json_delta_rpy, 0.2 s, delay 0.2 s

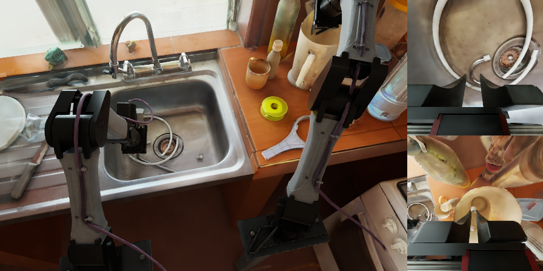R 482 -444 399, 62 -11 -77, -19 -98 -1, 12. L 396 154 24, 42 -8 -90, -19 -98 -1, 35. Camera -116 13 907, 51 -11 -85, -20 -98 0

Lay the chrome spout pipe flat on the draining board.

{"right": {"position": {"x": 3.3, "y": -1.0, "z": -6.6}, "rotation": {"roll": 0.1, "pitch": 0.1, "yaw": -0.1}, "grip": 0.00}, "left": {"position": {"x": -0.2, "y": 0.3, "z": -2.4}}}
